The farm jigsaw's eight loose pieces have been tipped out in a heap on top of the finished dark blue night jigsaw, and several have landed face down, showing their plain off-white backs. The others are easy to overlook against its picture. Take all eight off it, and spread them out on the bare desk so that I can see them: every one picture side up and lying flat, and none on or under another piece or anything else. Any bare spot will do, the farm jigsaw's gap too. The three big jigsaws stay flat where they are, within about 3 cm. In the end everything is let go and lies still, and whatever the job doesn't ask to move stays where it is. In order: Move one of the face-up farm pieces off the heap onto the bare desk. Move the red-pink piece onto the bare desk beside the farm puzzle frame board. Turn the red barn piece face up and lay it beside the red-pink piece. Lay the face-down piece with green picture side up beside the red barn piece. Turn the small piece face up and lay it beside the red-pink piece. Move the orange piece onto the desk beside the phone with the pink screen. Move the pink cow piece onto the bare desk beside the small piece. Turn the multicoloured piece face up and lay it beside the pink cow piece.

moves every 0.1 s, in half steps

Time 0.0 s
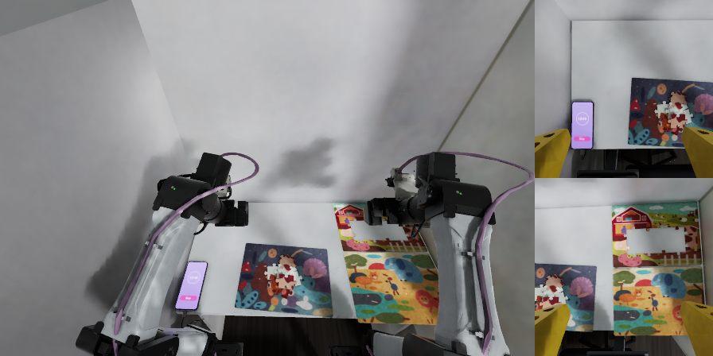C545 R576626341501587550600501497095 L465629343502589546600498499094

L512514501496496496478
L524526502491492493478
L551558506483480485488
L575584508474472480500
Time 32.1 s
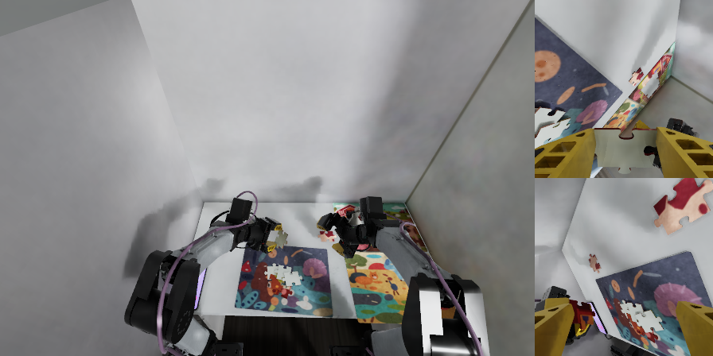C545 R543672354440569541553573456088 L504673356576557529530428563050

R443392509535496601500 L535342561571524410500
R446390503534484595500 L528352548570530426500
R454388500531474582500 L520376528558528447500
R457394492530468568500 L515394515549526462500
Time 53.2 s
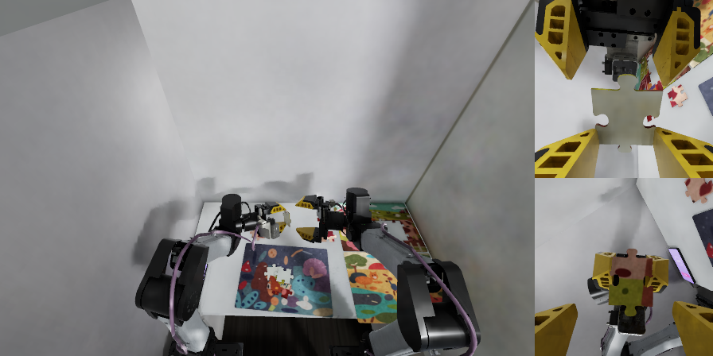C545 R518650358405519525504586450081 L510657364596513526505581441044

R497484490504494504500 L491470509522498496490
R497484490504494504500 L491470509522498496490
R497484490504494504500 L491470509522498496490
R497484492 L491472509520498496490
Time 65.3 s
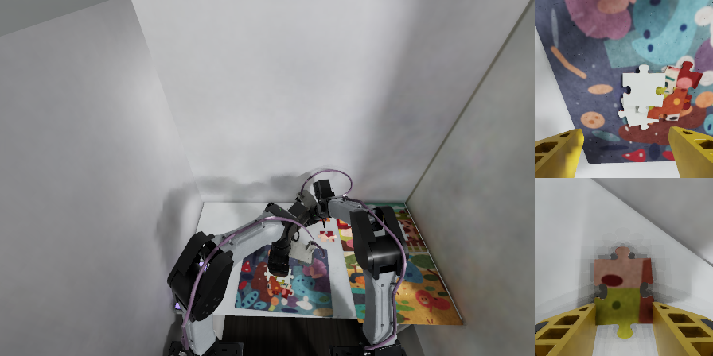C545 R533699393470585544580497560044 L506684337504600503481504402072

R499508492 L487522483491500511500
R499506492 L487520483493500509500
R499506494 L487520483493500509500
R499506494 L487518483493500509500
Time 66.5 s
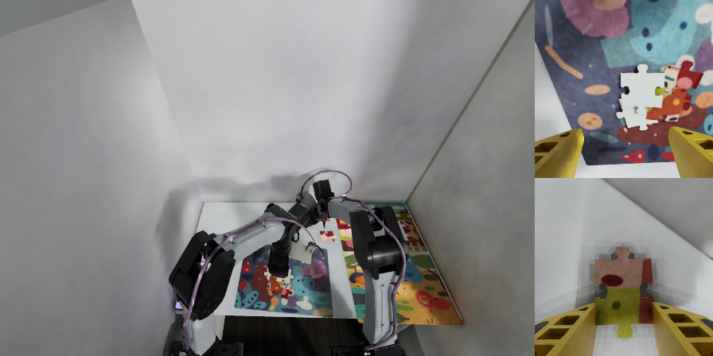C545 R533700393470585543579497561044 L505685337503600503481503402072

L489512485495500506500
L489512485495500506500
L489512485495500506500
L491510487495500506500
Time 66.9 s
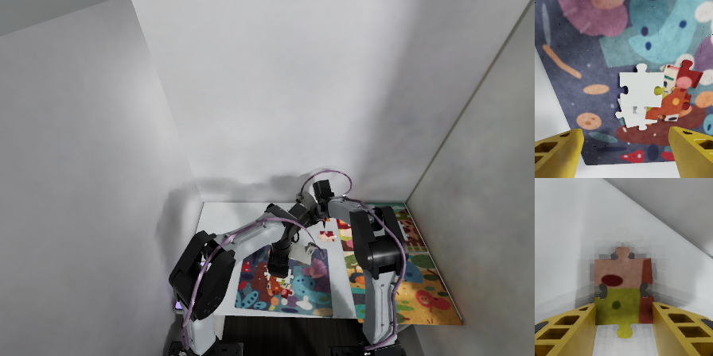C545 R533700393470586542579497561044 L505685337503600502481503402072

L491510487495500506500
L491510487495500506500
L491510487495500506500
L491510487495500506500
L491510487495500506500
L493508491496500504500
L496506494
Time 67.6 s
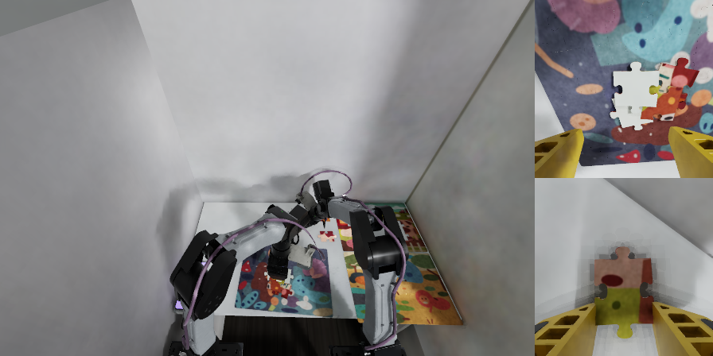C545 R533700392470586542579497561044 L504686336501600500481501402072

hold
hold
hold
R500500500500500500519 L500500498498488500500
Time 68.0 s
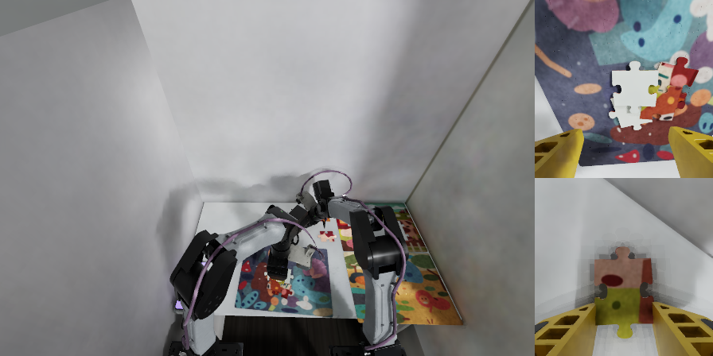C545 R533700392470586542579497561046 L504687335500600500482500402072

R500500500500500500519 L502500496498476502500
R500500500500500500512 L501500492496448502500
L505498488496424504500
L507496485497398506500
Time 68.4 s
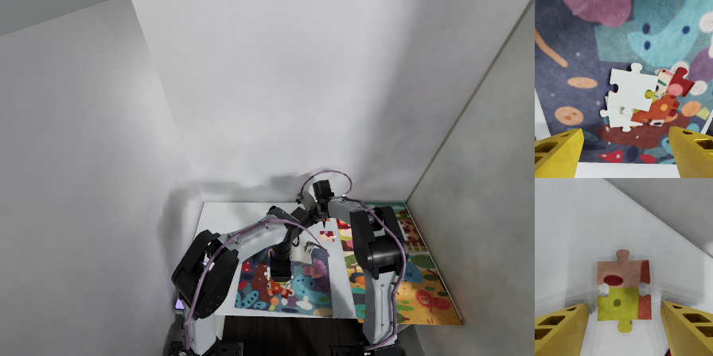C545 R533700392470586542579497561061 L504687333498600498506498400072

L509494483497380506500
L511492483499366508500
L511490485501356510500
L513500487501358510500
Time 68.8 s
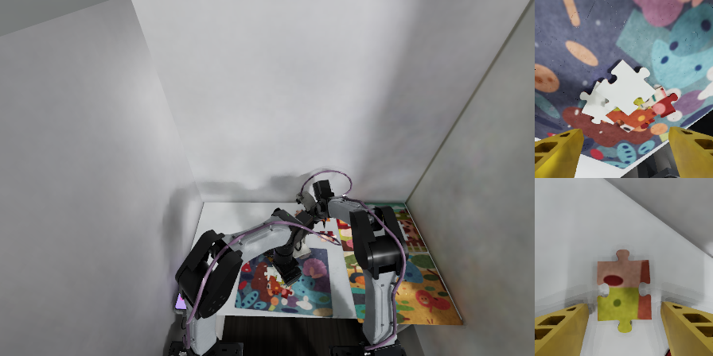C545 R533700392470586542579497561061 L504688330495600494556498417072

L513512487501362512500
L511528489503382510500
L511540491503400510500
L510550495503430506500
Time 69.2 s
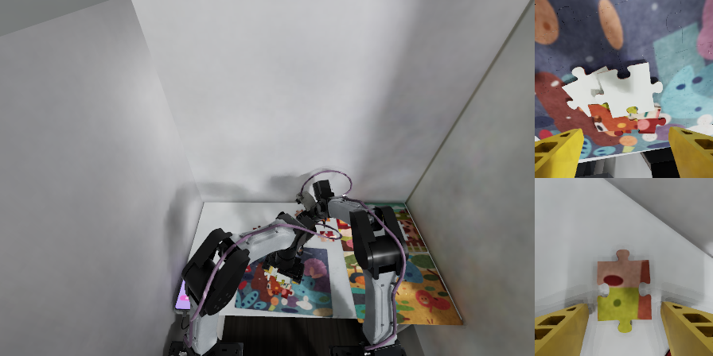C545 R533700392470586542579497561061 L505693327492599490594505466072

L508554501504454502500
L508546505504474498500
L511532509506486496500
L513522511506494496500
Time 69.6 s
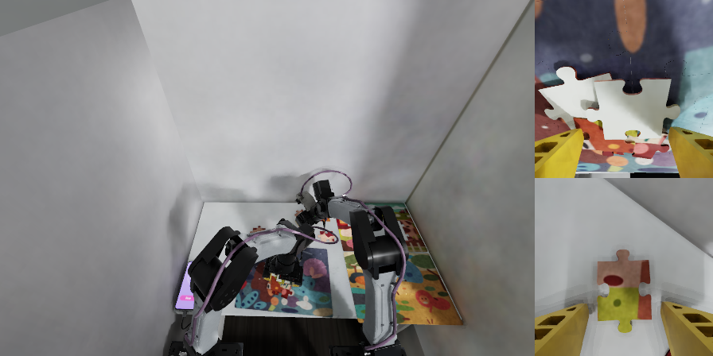C545 R533700392470586542579497561061 L505700326491599489598506480072

L511520509504496496500
L509518507
L509520507
L506512505
L506502505
L506502505
L509504507
L509504507
L509504507
L509504507
L509504507
L509504507
L509504507
L509504507
L509504507
L506502505
L506502505
L506502505
L504502506
L504502506
L506502505
L506502505
L504502506
L504502506
L506502505
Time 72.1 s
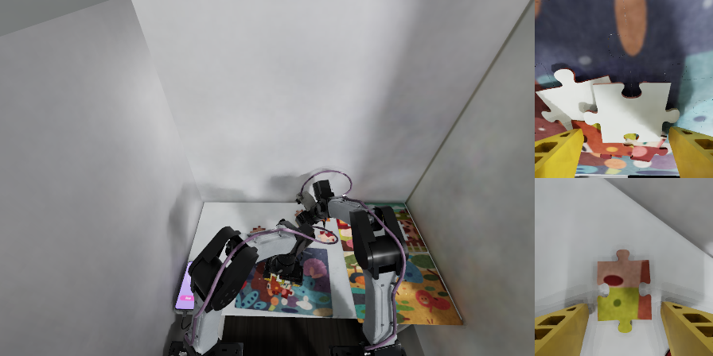C545 R533700392470586542579497561061 L506700326492599489598506481072

L506502505502500498464
L506502505502500498464
L506504505502502498480
L508504503502502496493
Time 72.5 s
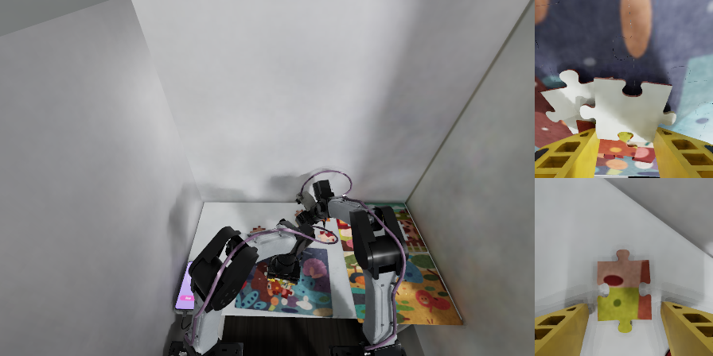C545 R533700392470586542579497561061 L505700326491599489598507482044

L508504503502502496493
L508504503502502496493
L508504503
L508504503
L508504503
L506504503
L506502503
L506502503
L506502503
L506502503
L506502503
L506502503
L506502503
L506502503
L506502503
R500480500 L506482503
R500462500 L506460503
R499424494499504508520 L506424505501502494490
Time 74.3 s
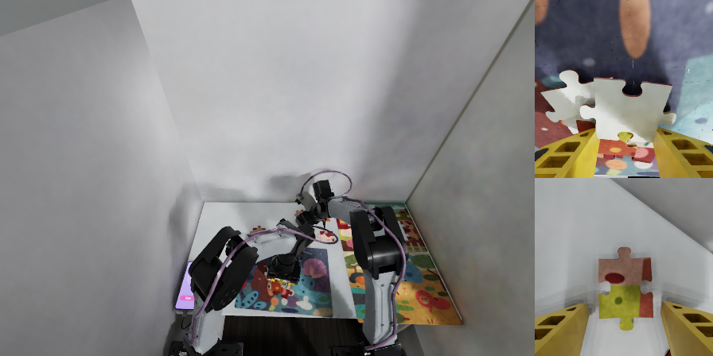C545 R533700392470586541579498561061 L505700326491599490598507482045

R499386492499510516520 L507388507501504492490
R498362478497522536511 L499378510503510484490
R497350470495536555500 L485382507502516480490
R500362448480548576500 L475408508505526469490
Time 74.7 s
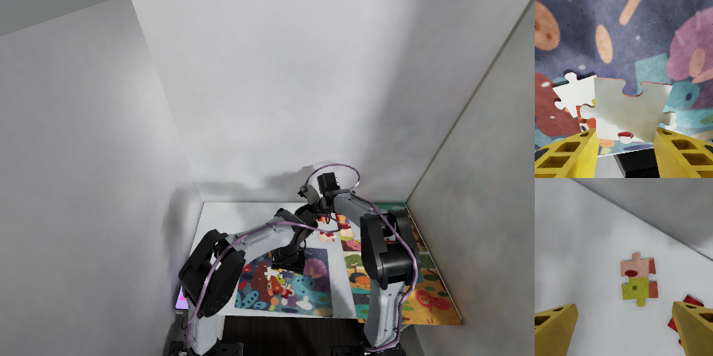C545 R532685388460582541583513554081 L510687330504600494597494477044

R502386426466554591500 L474428520509532461490
R496398410451556605500 L480438530518542450490
R490390407443554613500 L489440535527552441490
R484372411440548618500 L498436544545562436490
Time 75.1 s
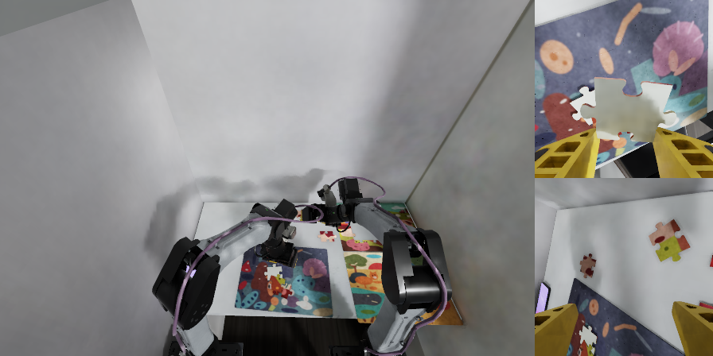C545 R533674373436568537577562519081 L506681335527596498588475460044

R485360413438540618500 L507430554558568431490
R485362417437528612500 L511424559576572431490
R485370415435518604500 L518418565588576430490
R470386428440508591500 L518414569605578437490
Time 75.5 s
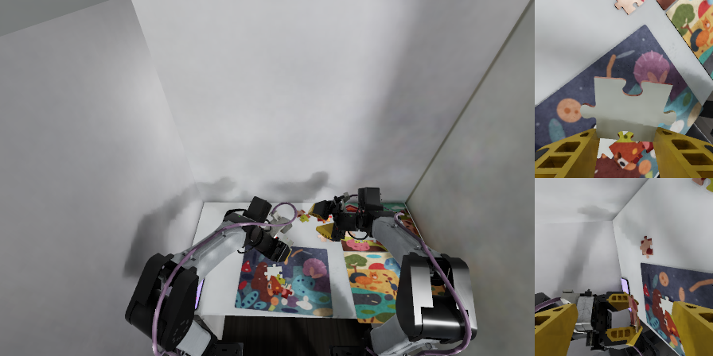C545 R532659360414540533535592480081 L505676343558581513562467428044

R457398439445502579500 L520406573617578440490
R441420463461498560500 L520402571630574449490
R428434484474496542500 L518396571639568454490
R434446504490496527500 L516394567643562464490
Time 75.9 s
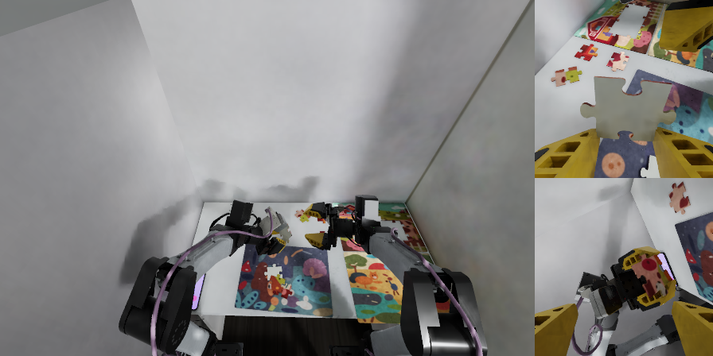C545 R522653353406522525509589456081 L507671353581553526530502405044

R447452517501500516500 L514394565646556469490
R475460518509504509500 L509406557639548478490
R491474517508506503500 L506416550629540485490
R501484516506508501500 L501422540616532490490
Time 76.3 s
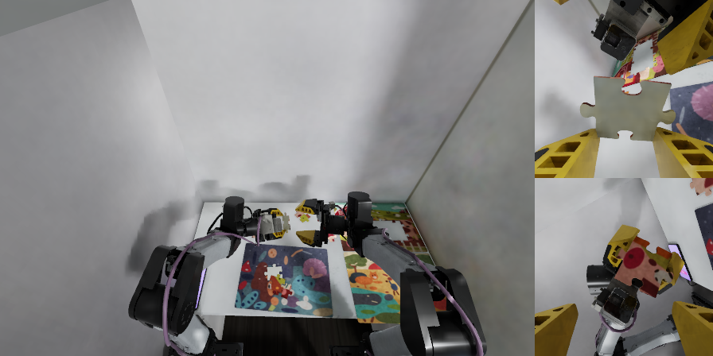C545 R517650353404517523505589455081 L508663362592526530512555417044

R503486514506508499500 L499426534604526493490
R503488512508506499500 L496440524580518495490
R503490512508506499500 L494448521562512497490
R503490510508506499500 L493456515542508496490
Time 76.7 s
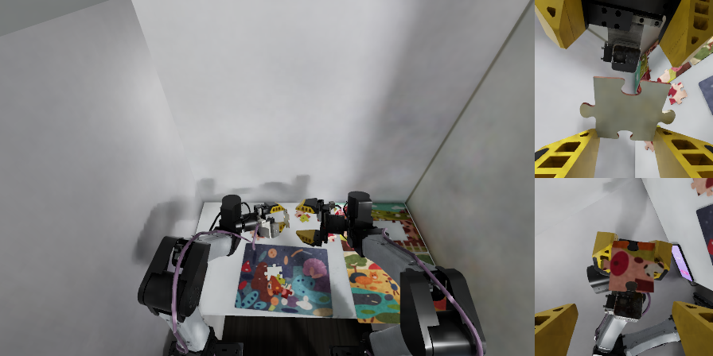C545 R517649354404516524504589455081 L509658365595513528507580441044

R503490510508506499500 L493462513528504498490
R503490510508506499500 L493468511518500498490
R503490510508506499500 L491472511512498499490
R503490510508506497500 L491474511508498499490
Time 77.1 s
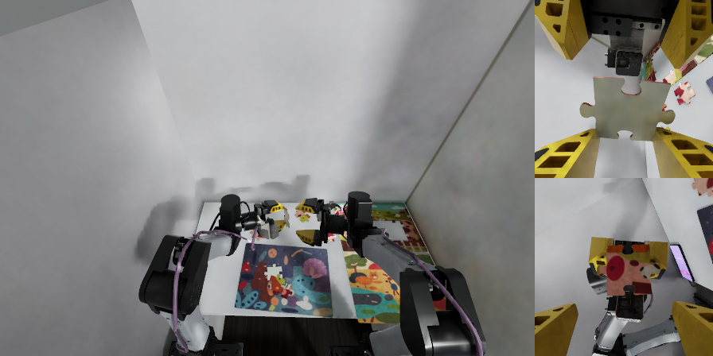C545 R517649354404516524504589455081 L509657365596510527506584446044

R503490510508506497500 L491476511506498499490
R503490510508506497500 L491478511506498499490
R503490510508506497500 L491478511506498499490
R503490510508506497500 L491478513506498499490
R503490508508506499500 L491478513
R503490508508504499500 L491478513
R503490508508504499500 L491478513
R503490508508504497500 L491478513
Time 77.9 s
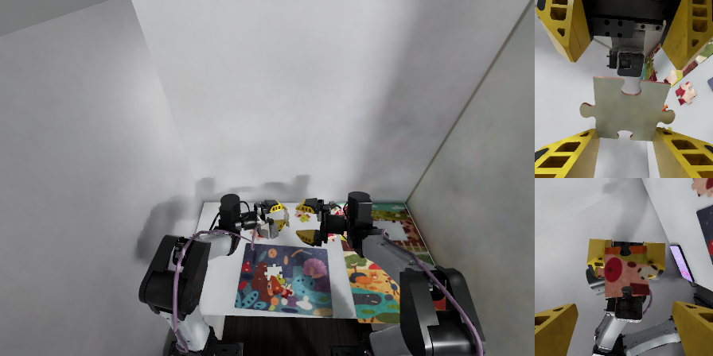C545 R517649354404516524504589455081 L509656366596509527506585448044

R503488508508504497500 L493482511
R503488508508504497500 L494488504
R503488510508504499500 L498492500
R503486510508504499500 L498494500
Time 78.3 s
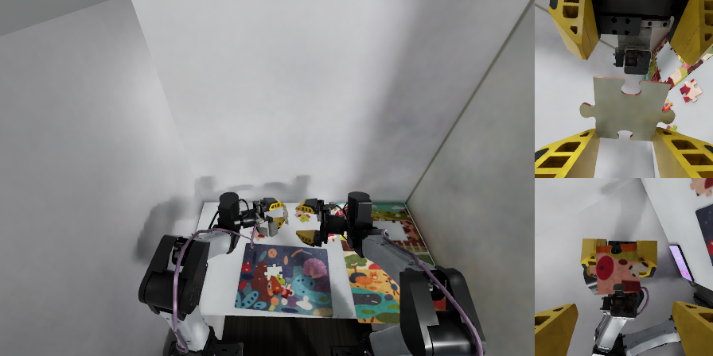C545 R517650354404516524504589454081 L508655367596509528507586449044

R503486510508506499500 L498494500
R503486510510504499500 L498494500
R503486510510504499500 L498494500
R503486510510504499500 L498494500
R503486510510504499500 L498494500
R503486510510504499500 L498494500
R503486510510504499500 L498494500
R503484508510504499500 L498494498
R503486508508504499500 L498494498
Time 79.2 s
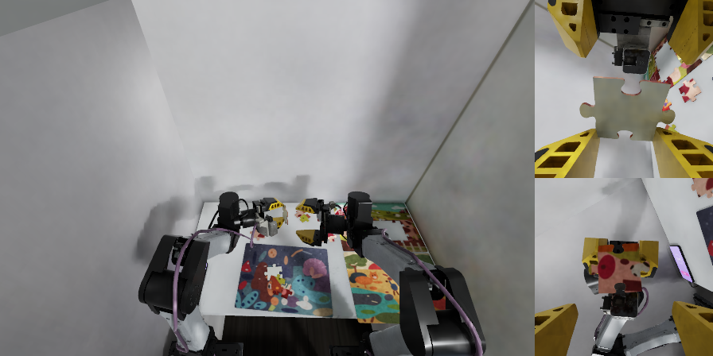C545 R517650354404516524504589456081 L508655367596509528507585448044

R503488508506504497500 L500492498
R503488506506504497500 L500492498
R503488506506504499500 L500492498
R503488506506504499500 L500492498
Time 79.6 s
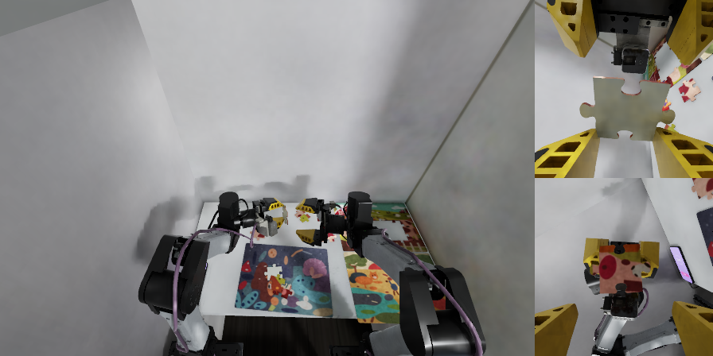C545 R517649354404516525504590456081 L508655367596510528507585448044

R503488506506504499500 L500492498
R502490504504504500500 L500492498
R502490504 L500492498
R502490504 L500492498
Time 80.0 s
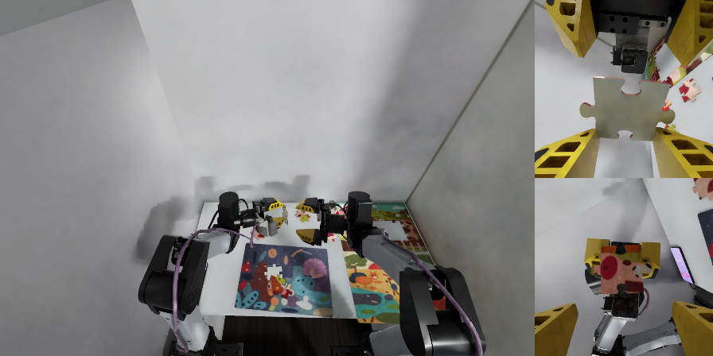C545 R517649355404516525504590456081 L508655367596510528507585448044

R502490504 L500492498
R493492507 L500494498
R483494508
R467496511504504502500
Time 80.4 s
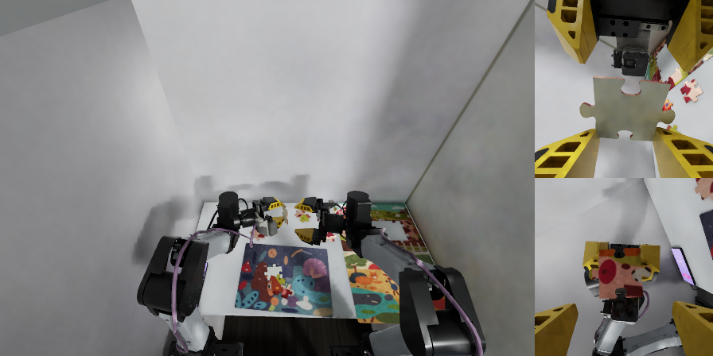C545 R516649355405516525504590457081 L508654367596509528507586449044

R457500516502506502500
R459506518500506502500
R467506519500508502500
R485502515500508502500
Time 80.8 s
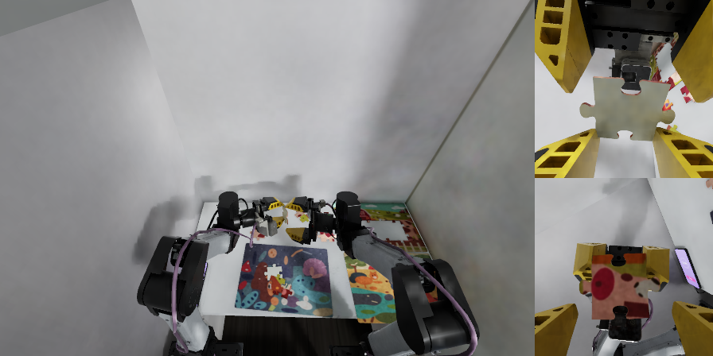C545 R509650356404515525503590457081 L508654367596509528507586449044

R495500512502508502500
R501500508502506502500
R501502506
R500502504
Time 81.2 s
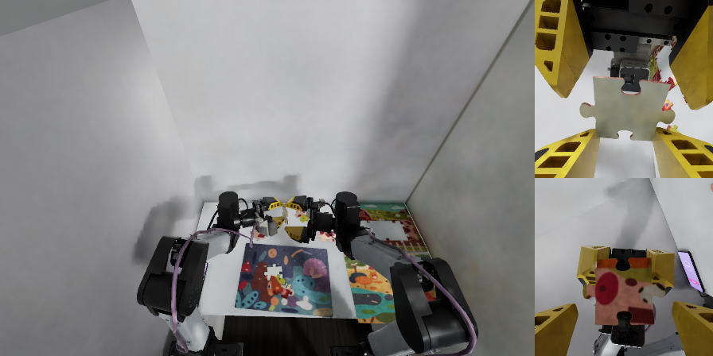C545 R509649357405514527501591458081 L508654367596509528507586449044

R500502504
R500504502
R500504502
R500504502
R500504502
R500504502
hold
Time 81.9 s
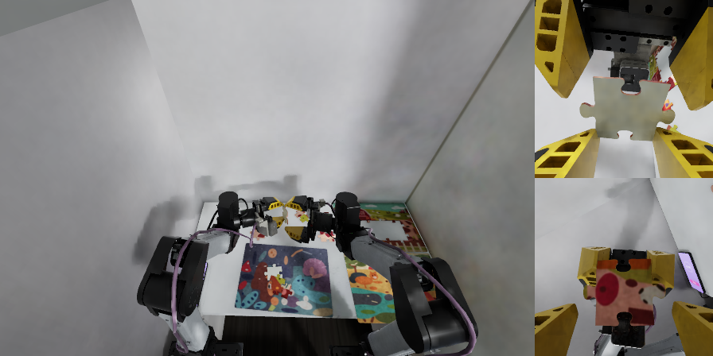C545 R509649357405514528501591458081 L508654367596509528507586449044

hold
hold
hold
hold
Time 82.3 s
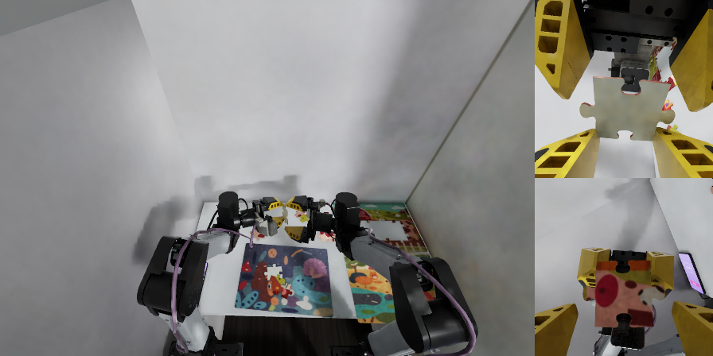C545 R509649358405514529501591458081 L508654367596509528507586449044

R500500500500500500460
R498500500500500500460
R500500500500500500474
R500500500500500500493
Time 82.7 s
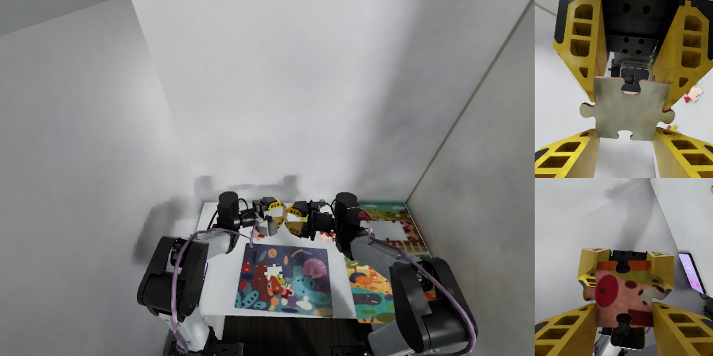C545 R509649358405514529501591458044 L508654367596509528507586449044

R500500500500500500493
R500500500500500500494
R500500500500500500504 L500502500500500500522
L500502500500500500522
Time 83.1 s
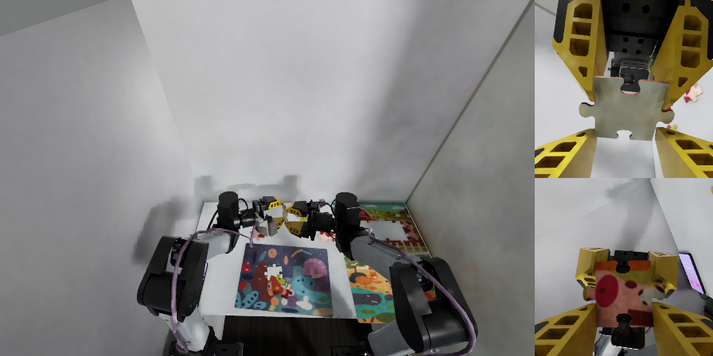C545 R509649358405514529501591458044 L508654367596509528507586449057

L500500500500500500516
hold
R516498495 L483498493500500500507
R531496489 L465498489498500500507
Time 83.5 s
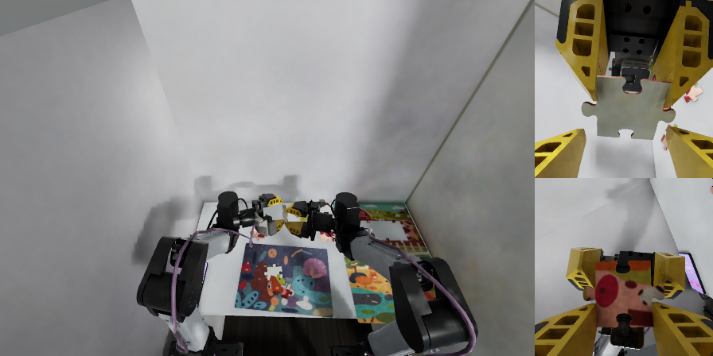C545 R509650357405514529501591458044 L507653367596509528507586449070

R555496483502500498500 L442500475488498501500
R572492478506500496500 L428508462476496500500
R559502483517504485500 L452522452454496500500
R539518487526506474500 L478532452438494499500
